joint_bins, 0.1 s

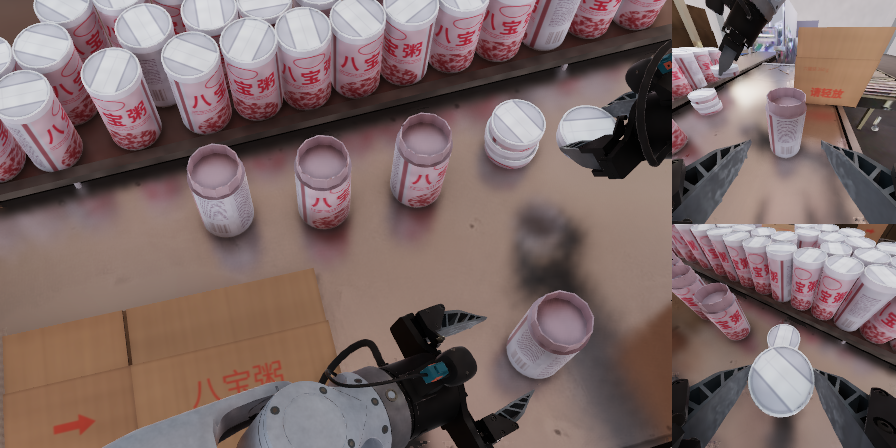R joints -5 -6 -21 -94 72 22 19, 458 -360 118, 55 32 -77, 50 -87 0, 64. L joints 49 -57 3 -112 -44 16 7, 249 -182 86, 19 -87 -45, -98 -22 0, 82. Camera 113 26 797, 41 -12 -90, -28 -96 0

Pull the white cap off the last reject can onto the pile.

126 116 128 137 133 128 125 71 128 128 128 128 128 128 128 255
